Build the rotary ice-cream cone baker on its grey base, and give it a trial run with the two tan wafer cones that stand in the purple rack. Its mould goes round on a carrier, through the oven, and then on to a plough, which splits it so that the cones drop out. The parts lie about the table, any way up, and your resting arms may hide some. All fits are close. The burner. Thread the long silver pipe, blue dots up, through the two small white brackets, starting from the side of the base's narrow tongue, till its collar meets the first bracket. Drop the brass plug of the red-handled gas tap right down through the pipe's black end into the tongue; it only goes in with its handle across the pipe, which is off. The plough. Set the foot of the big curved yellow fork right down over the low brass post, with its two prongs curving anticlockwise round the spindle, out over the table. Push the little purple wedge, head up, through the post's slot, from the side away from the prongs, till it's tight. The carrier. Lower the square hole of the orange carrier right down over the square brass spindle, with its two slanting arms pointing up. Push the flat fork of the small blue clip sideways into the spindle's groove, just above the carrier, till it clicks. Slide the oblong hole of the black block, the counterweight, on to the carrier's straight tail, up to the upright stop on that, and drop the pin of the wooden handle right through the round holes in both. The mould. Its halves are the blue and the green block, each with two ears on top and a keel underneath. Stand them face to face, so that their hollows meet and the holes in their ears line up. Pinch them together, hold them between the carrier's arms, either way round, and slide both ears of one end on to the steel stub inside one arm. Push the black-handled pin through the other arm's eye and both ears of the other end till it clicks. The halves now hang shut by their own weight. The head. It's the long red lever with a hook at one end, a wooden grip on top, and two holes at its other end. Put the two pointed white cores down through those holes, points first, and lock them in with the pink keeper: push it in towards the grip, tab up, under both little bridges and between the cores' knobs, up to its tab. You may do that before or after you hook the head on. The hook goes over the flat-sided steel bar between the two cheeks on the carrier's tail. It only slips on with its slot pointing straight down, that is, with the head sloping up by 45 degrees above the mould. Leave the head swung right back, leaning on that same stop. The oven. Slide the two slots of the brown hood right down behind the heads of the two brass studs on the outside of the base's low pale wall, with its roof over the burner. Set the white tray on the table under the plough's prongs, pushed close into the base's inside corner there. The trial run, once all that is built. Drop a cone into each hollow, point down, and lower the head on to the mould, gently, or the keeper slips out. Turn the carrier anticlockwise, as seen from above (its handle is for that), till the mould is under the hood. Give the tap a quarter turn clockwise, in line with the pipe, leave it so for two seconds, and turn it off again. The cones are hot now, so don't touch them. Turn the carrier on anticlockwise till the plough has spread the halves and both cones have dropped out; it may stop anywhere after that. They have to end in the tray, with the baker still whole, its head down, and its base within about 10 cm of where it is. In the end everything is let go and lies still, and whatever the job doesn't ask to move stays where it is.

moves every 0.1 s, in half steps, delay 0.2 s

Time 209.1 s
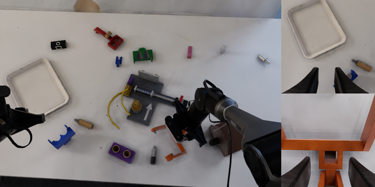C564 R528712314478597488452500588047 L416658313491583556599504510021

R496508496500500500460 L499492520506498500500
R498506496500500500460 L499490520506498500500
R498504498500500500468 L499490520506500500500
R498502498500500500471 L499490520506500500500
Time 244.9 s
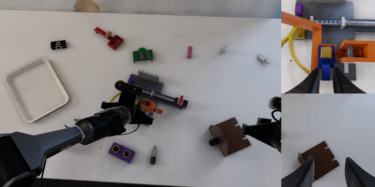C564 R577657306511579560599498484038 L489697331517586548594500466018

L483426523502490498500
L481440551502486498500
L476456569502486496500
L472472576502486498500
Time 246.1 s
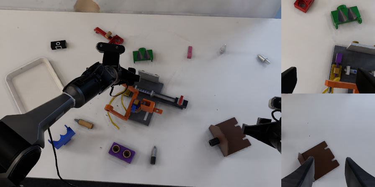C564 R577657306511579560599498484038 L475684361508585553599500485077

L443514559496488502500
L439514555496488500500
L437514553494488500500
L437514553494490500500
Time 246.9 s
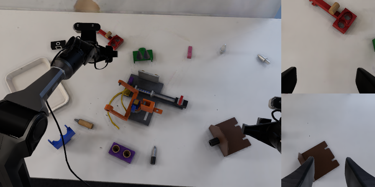C564 R577657306511579560599498484038 L454689382500586551600502498077

L430514540496490498500
L428514538496490498500
L428514536496492498500
L428516532496492498500
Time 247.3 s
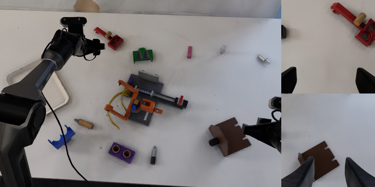C564 R577657306511579560599498484038 L441692390496586550600502504077

L427516530496492498500
L425516528498492498500
L423516526498492498500
L425516524498492498500
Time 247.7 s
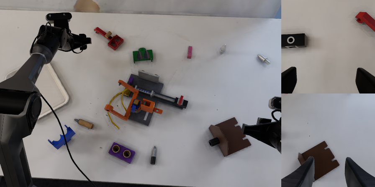C564 R577657306511579560599498484038 L428694396494587549600502509077

L453510515498494498500
L461512512
L465514512498496496500
L467514512
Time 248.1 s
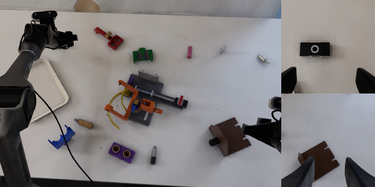C564 R577657306511579560599498484038 L416697400492587549599502513077

L466514510
L480516509
L494516508
L502516508
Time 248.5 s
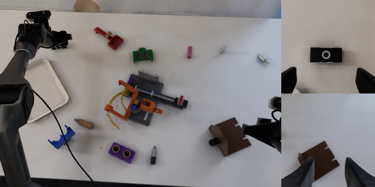C564 R577657306511579560599498484038 L410700403492587549599502514077

L506514508
L506510506
L504510506
L504510506
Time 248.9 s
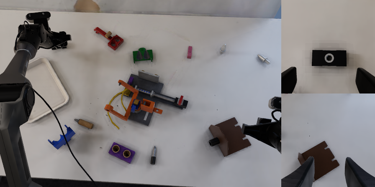C564 R577657306511579560599498484038 L410703404492587548599502514077

L504508508
L504504506
L506500504
L506496500
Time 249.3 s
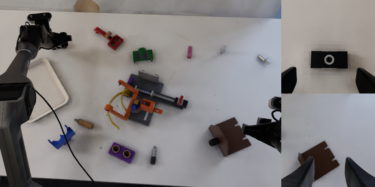C564 R577657306511579560599498484038 L410705405492587548599502514077

L506496500
L506496500
L506496500
L506496500
L506496500
L504496500
L504496500
L502496500
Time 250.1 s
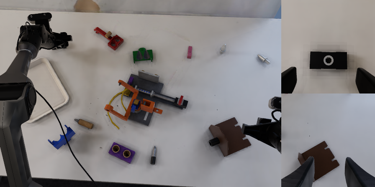C564 R577657306511579560599498484038 L410705405492587548599501514077

L502496500
L502496500
L502496500
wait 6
L500514508
L499528518500498500500
L497542524
L497556524
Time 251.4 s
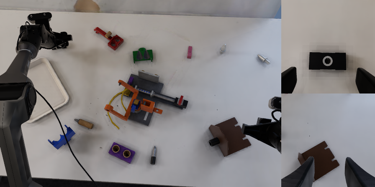C564 R577657306511579560599498484038 L410705406493587549599500514077

L495552518
L497542512
L496530508
L496522506
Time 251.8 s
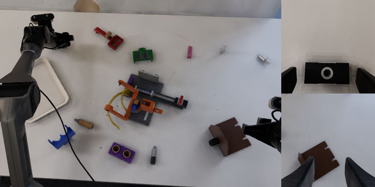C564 R577657306511579560599498484038 L410712410493587549599500514077

L498518502498498500460
L498514500498498500460
L498514498498498500460
L498514498498498500460
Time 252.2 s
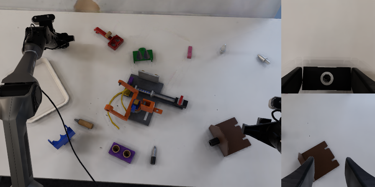C564 R577657306511579560599498484038 L410713411493587549599500514060

L498514498498498500460
L498514498498498500460
L498490498
L498466496
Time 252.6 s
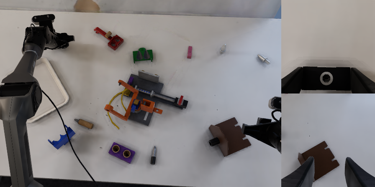C564 R577657306511579560599498484038 L410713411493587549599500515060

L498458496
L498448500
L498450506
L499452510508500502490
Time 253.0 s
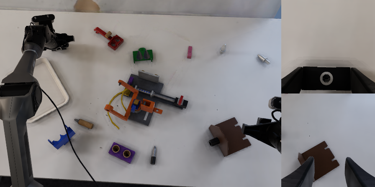C564 R577657306511579560599498484038 L410713409493589544599500515060

L499454514510502501490
L499458514510502501490
L499458514510502501490
L499460514510500501490
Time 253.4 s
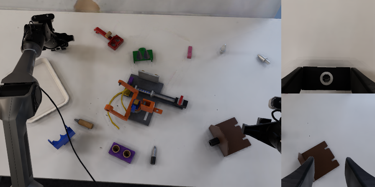C564 R577657306512579560599498484038 L410712409493590544599500515060

L501460514510500501490
L501458514510502501490
L499458514510502501490
L499460514510502501490
L499460514510500501490
L499458514510500501490
L501458514510502501490
L500500500500500500490
hold
L500494502
L500490504
L500488504
L500490504
L500496502500500500490
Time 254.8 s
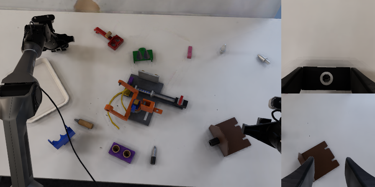C564 R577657306512579560599498484038 L410713408493590543599500515060

L498500500
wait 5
L500498500500500500520
L500498500500500500520
L500498500500500500516
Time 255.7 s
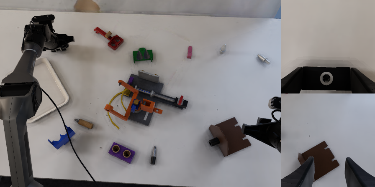C564 R577657306512579560599498484038 L410713408493590543599500515063

hold
hold
hold
hold
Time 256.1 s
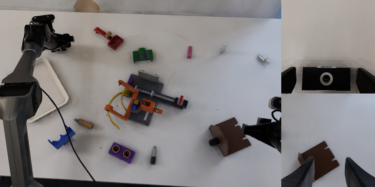C564 R577657306512579560599498484038 L410713408493590543599500515078

L502486494
L503472486
L503462480
L503458478
L503466480
L503476482
L501486484
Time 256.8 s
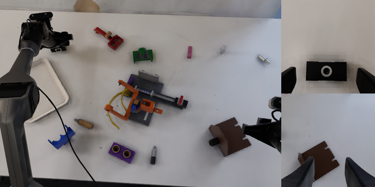C564 R577657306512579560599498484038 L410706406493590544599500515078

L501492486
L501496490
L502500492
L502500494
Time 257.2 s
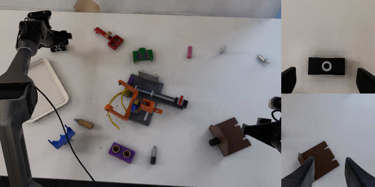C564 R577657306512579560599498484038 L410704405493590544599500515078

L500500494
L502500494
L502500494
L502500494
L500500494
L500500494
L500500494
L502500494
L502500494
L502500496
L500500496
L500500496
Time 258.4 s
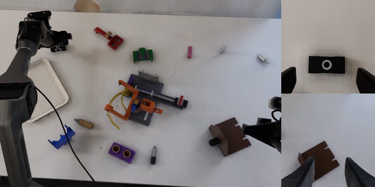C564 R577657306512579560599498484038 L410704404493590543599500515078

hold
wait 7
L500518504506500502500
L500536508510498501500
L499546516512498501500
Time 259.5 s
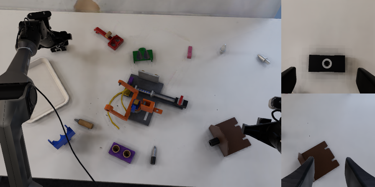C564 R577657306512579560599498484038 L410704403493590543599500515078

L495546524512498503500
L495540524508500504500
L497540520
L499532516
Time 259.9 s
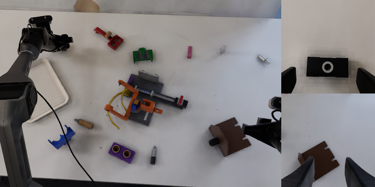C564 R577657306512579560599498484038 L410710405492588547599500517078

L501520518
L501508518504500502460
L501504516504500502460
L501504512504502502460
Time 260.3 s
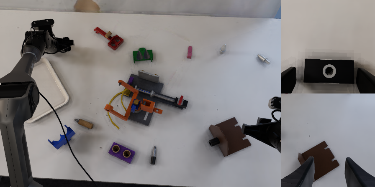C564 R577657306512579560599498484038 L410714406492588546599500517064

L501504510504502502460
L501504510502502502460
L501504510502500502460
L501482510
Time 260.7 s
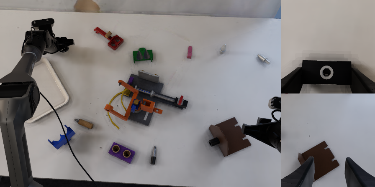C564 R577657306512579560599498484038 L410714406492588547599500517060

L500458508
L500450508
L501442512506502502490
L501444518510502501490
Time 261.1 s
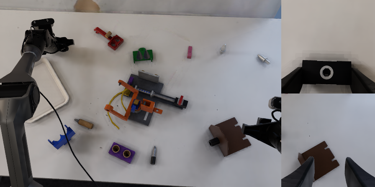C564 R577657306512579560599498484038 L410714405492590543598500517060

L499450520512502503490
L499460520512502503490
L499466520510502501490
L499468518510502501490
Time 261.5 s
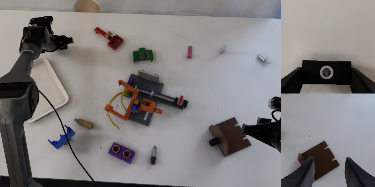C564 R577657306512579560599498484038 L410711405492590544598500517060

L499470518510502501490
L501470520510502501490
L501470520510500501490
L501470520510500501490
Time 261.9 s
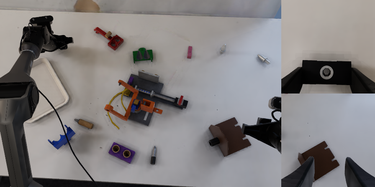C564 R577657306512579560599498484038 L410710405492590544599501517060

L501470518510500501490
L501470518510502501490
L499470518510500501490
L499470518510500501490
L501470518510500501490
L519458521512508503490
L539446522512516503490
L561434521514524503490
L579426520514530503490
L581426520516530503490
L583436514512530503490
L587444507510532503490
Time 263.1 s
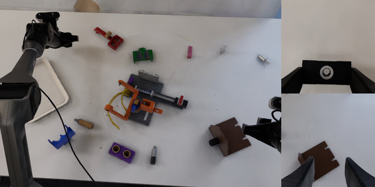C564 R577657306512579560599498484038 L420704406497588547600502503060

L582450504510530503490
L586456497508532504490
L590460493508534504490
L582468490506532502490
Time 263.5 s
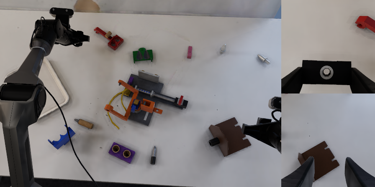C564 R577657306512579560599498484038 L432699405504588548599504486060

L583474486504532502490
L583476482504534502490
L577476482504530502490
L579476480504532502490
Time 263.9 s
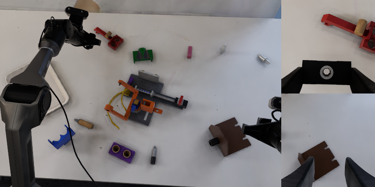C564 R577657306512579560599498484038 L445698401511589545595505468060

L583476476504532502490
L575474478504530502490
L579476474506532500490
L581476472506534500490
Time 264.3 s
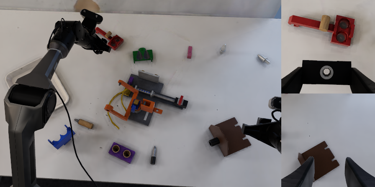C564 R577657306512579560599498484038 L457698396517590541587505452060

L573476474506530500490
L577474472506532500490
L578474466506534500490
L570474468506530498490
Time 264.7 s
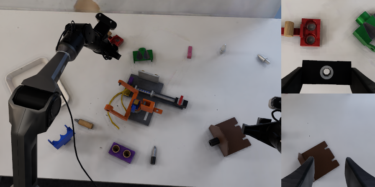C564 R577657306512579560599498484038 L468698391523590537578505437060

L572476464506532498490
L576476460504534498490
L568476464506530498490
L570476460506532498490
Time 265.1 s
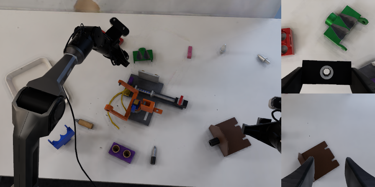C564 R577657306512579560599498484038 L479697384529590532565505424060

L574474456506534498490
L564476461506530498490
L566476454506530496490
L569476450506532496490
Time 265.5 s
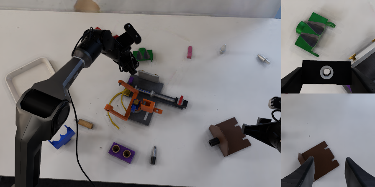C564 R577657306512579560599498484038 L489696376534590526550506414060

L562476457506530496490
L563474451506532496490
L565474444504534496490
L557476451504530496490
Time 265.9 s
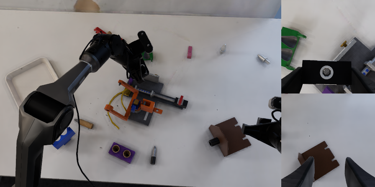C564 R577657306512579560599498484038 L498695368539590520535506406060

L559476447504532494490
L561476441506534494490
L553476449506530494490
L555478441504530494490
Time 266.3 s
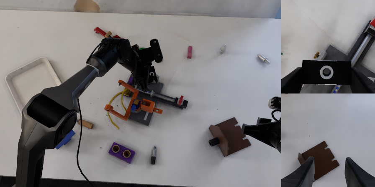C564 R577657306512579560599498484038 L506694359543590513517506402060

L557480435504532494490
L549482443504530494490
L547490435502532494490
L544498432500532494490
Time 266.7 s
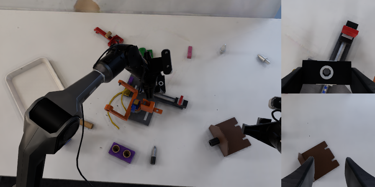C564 R577657306512579560599498484038 L514693349545589506500506400060

L539502434498530496490
L536508430496530496490
L530512432496528498490
L527514437494524498490
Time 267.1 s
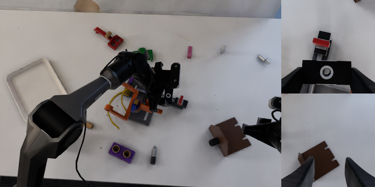C564 R577657306512579560599498484038 L519695339546589496483505402060

L521512449496520498490
L514514461496516498490
L507516472496512498490
L503516478496510498490
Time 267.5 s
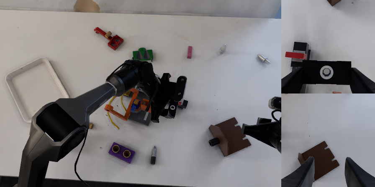C564 R577657306512579560599498484038 L521698330545589489472503404060

L503514482498506498490
L501510490
L498508498
L498502504
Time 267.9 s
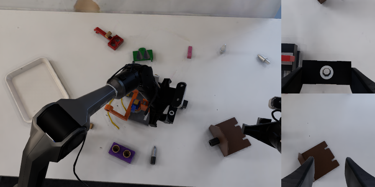C564 R577657306512579560599498484038 L520701327544589485468500405060

L498500508
L499496510
L497496512
L499494510
